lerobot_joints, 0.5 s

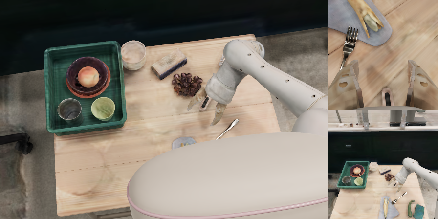R joints -20 62 50 61 -9 82 -120, 534 -116 87, -30 52 -80, 70 69 19, 90. Camera 54 110 1362, 38 -8 -92, -20 -98 0
{"j1.pos": -19.6, "j2.pos": 61.9, "j3.pos": 49.5, "j4.pos": 60.7, "j5.pos": -8.6, "j6.pos": 82.2, "j7.pos": -120.0, "grip.pos": 60}

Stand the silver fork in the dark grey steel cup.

{"j1.pos": -23.3, "j2.pos": 65.6, "j3.pos": 45.9, "j4.pos": 57.9, "j5.pos": -4.4, "j6.pos": 86.9, "j7.pos": -116.8, "grip.pos": 61}
